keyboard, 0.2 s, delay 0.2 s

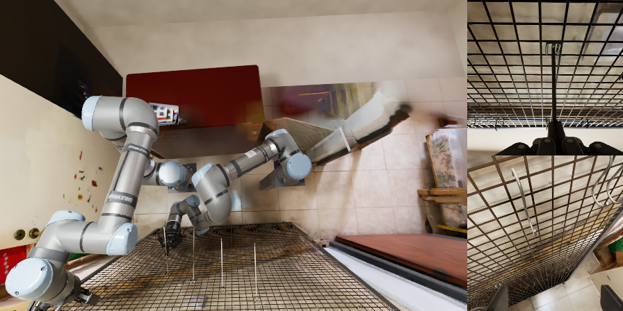R -481 806 -283, -17 89 -42, -94 -1 34, 88. L -326 1210 -240, 3 -72 -70, 100 1 3, 4. Camera 2401, 0 98 20, 100 0 0

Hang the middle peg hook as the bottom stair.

L> f6 w1 k2 x4
